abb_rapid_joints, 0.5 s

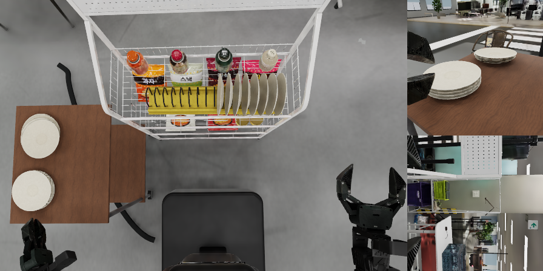R joints 85 -25 -43 -152 -48 -15 -10, 319 -410 365, 100 -10 -1, -10 -100 0, 94. L joints 74 10 48 -109 -39 -15 3, 111 628 100, 78 43 -46, -38 -25 -89, 14. Camera 313 -10 1097, 10 3 -99, -1 -100 -4
T_ROB_R: MoveAbsJ [84.9,-25.4,-43.1,-151.6,-47.5,-15.0,-10.5], vmax, fine, tool0;
T_ROB_R: g_MoveTo 94.2;
T_ROB_L: MoveAbsJ [73.8,9.9,47.5,-109.3,-38.6,-14.9,2.8], vmax, fine, tool0;
T_ROB_L: g_MoveTo 14.4;

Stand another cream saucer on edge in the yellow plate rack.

T_ROB_L: MoveAbsJ [71.0,18.4,40.8,-104.8,-37.4,-7.1,-0.2], vmax, fine, tool0;
T_ROB_L: g_MoveTo 14.9;
